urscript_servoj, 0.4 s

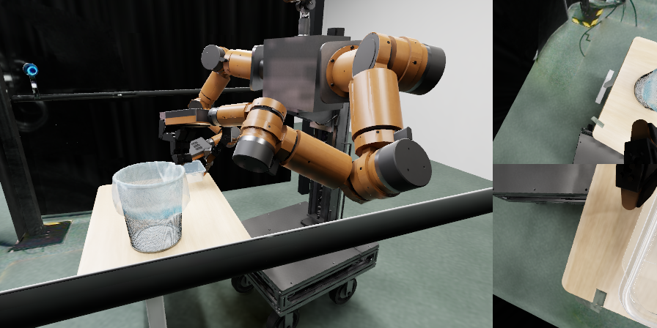R joints 104 -61 -20 91 -50 -112 -51, 367 -410 68, -13 5 -99, -79 60 13, 70, tips -86 -64 156, -132 -151 133, -101 -166 140, -38 -90 39, -19 -109 34. L joints -104 -56 -101 103 -95 -57 -121, 591 209 376, -5 4 -100, 83 -55 -6, 58, tips -95 73 150, -108 131 153, -85 151 150, -38 90 38, -18 109 35. Torso joints 510. Base. Camera 891 979 659, -49 -80 -34, -86 52 0
servoj([1.8118, -1.0686, -0.3418, 1.5797, -0.8781, -1.9605, -0.8865]) # right
rq_move(136) # right
set_thumb([-0.086, -0.064, 0.156]) # right
set_index([-0.132, -0.151, 0.133]) # right
set_middle([-0.101, -0.166, 0.140]) # right
set_ring([-0.038, -0.090, 0.039]) # right
set_little([-0.019, -0.109, 0.034]) # right
servoj([-1.8102, -0.9808, -1.7622, 1.7902, -1.6661, -0.9861, -2.1088]) # left
rq_move(157) # left
set_thumb([-0.095, 0.073, 0.150]) # left
set_index([-0.108, 0.131, 0.153]) # left
set_middle([-0.085, 0.151, 0.150]) # left
set_ring([-0.038, 0.090, 0.038]) # left
set_little([-0.018, 0.109, 0.035]) # left
set_torso([0.510])
set_base([0.000, 0.000, 0.0000])

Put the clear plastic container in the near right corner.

servoj([1.7193, -0.9901, -0.3065, 1.5816, -0.9633, -1.9542, -0.8637]) # right
rq_move(140) # right
set_thumb([-0.086, -0.065, 0.155]) # right
set_ring([-0.038, -0.090, 0.038]) # right
rq_move(158) # left
set_thumb([-0.094, 0.073, 0.149]) # left
set_base([0.000, 0.000, -0.0047])
